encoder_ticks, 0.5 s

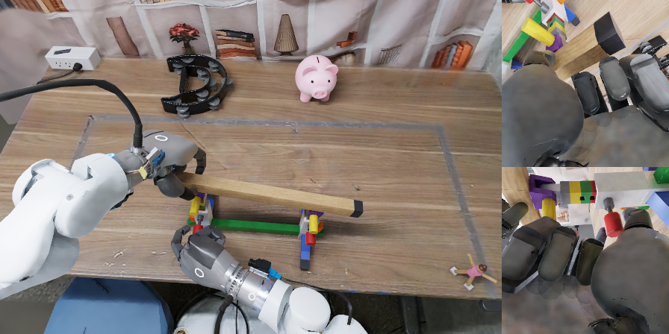R joints -69 -30 -40 -122 -142 8 -10, 380 120 96, 88 19 -44, -6 -86 -50, 30, tips -38 -145 234, -37 -184 234, -9 -140 134, 11 -142 126, 27 -153 114. L joints 46 65 24 -150 36 39 -51, 434 116 210, -2 -13 -99, 100 -6 -1, 27, tips -40 151 227, -39 186 228, -13 148 138, 9 151 137, 24 157 119. Camera 111 -3 786, 53 2 -85, 3 -100 0
1259,1703,1591,664,434,2139,1938,30,-38,-145,234,-37,-184,234,-9,-140,134,11,-142,126,27,-153,114,2573,2792,2322,337,2462,2487,1468,27,-40,151,227,-39,186,228,-13,148,138,9,151,137,24,157,119

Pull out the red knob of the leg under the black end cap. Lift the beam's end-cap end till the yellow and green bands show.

1259,1704,1591,664,433,2138,1939,34,-38,-145,234,-37,-184,234,-9,-140,134,11,-142,126,27,-153,114,2618,2799,2288,351,2431,2468,1512,0,-40,151,227,-39,186,228,-13,148,138,9,151,137,24,157,119
